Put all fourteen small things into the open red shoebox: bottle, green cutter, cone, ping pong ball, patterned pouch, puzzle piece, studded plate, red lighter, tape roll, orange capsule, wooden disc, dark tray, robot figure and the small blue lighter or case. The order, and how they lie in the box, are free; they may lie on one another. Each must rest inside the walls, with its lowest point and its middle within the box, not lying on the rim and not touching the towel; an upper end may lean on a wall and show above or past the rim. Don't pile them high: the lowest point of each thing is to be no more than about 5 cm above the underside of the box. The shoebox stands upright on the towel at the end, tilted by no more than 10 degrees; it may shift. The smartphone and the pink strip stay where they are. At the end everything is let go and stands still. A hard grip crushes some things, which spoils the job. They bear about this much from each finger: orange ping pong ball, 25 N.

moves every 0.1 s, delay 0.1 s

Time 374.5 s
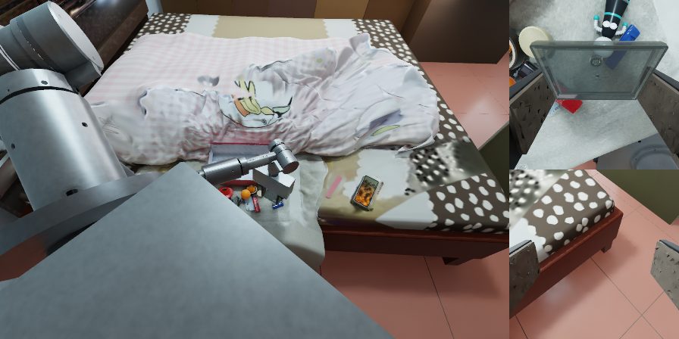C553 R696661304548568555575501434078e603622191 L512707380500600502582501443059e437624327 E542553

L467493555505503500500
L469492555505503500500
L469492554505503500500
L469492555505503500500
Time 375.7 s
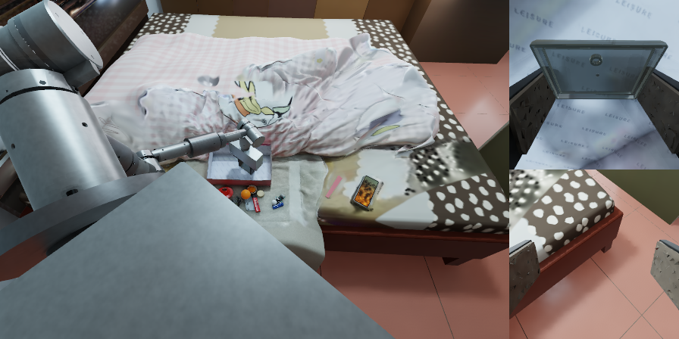C553 R696661304548568555575501434078e603622191 L488720420500599513578508438059e430619345 E542553

hold
hold
L501499500500500500514
L500499500500500500510
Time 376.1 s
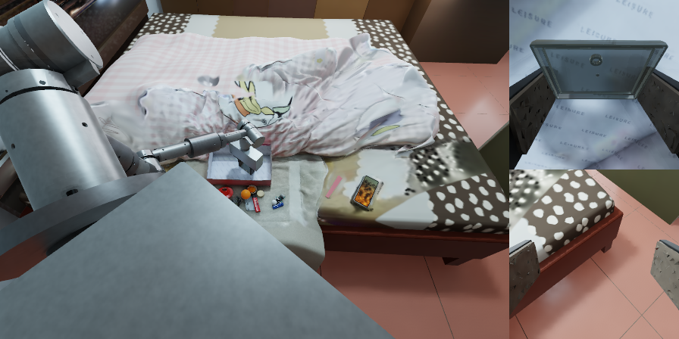C553 R696661304548568555575501434078e603622191 L488720421500599513578508438063e430619345 E542553

L502488496
L504476493
L517472480499502501500
L530470468497503501500
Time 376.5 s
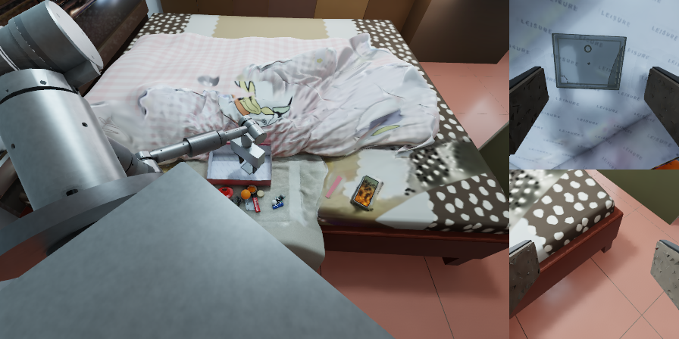C553 R696661304548568555575501434078e603622191 L492711417500599513577508437069e430619343 E542553

L540477461495504500488
L544484460495505500488
L545488459495505501474
L546489459495505501477
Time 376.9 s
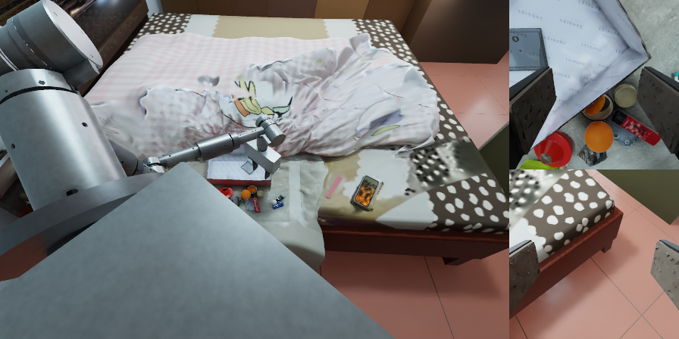C553 R696661304548568555575501434078e603622191 L509704400500600505573504432043e438620340 E542553

L547495460495505500492
L545502462496504500500
L526515478498502500500
L510525492
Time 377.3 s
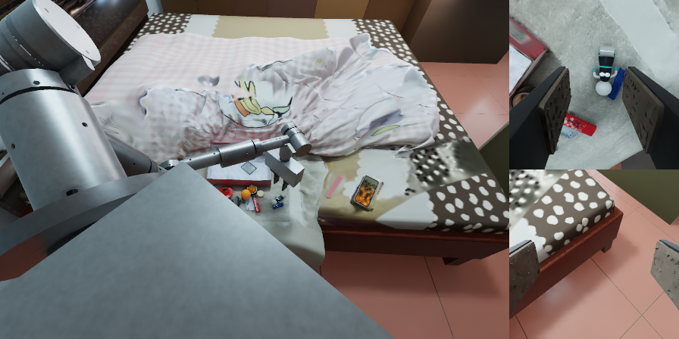C553 R696661304548568555575501434078e603622191 L526705387500600500569500428036e448620338 E542553

L502522499
L500516500
L500508500
hold
